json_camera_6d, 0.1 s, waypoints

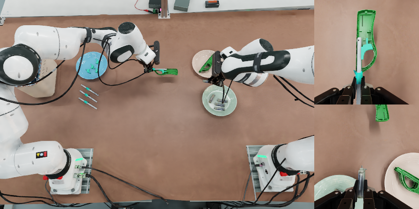R 293 -131 1028, -36 27 90, 12 -94 33, 13. L -36 -207 1091, 26 31 91, 0 95 -32, 12. Camera 1050, -2 -32 -95
{"right": {"position": [0.293, -0.131, 1.028], "rotation": [-0.926, -0.222, -0.305, 0.118, -0.938, 0.325], "gripper": 0.013}, "left": {"position": [-0.036, -0.207, 1.091], "rotation": [0.965, -0.088, -0.248, 0.003, 0.946, -0.323], "gripper": 0.012}}

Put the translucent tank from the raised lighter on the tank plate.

{"right": {"position": [0.354, -0.099, 1.037], "rotation": [-0.929, -0.212, -0.304, 0.112, -0.942, 0.317], "gripper": 0.000}, "left": {"position": [-0.036, -0.207, 1.091], "rotation": [0.964, -0.087, -0.249, 0.001, 0.945, -0.327], "gripper": 0.000}}
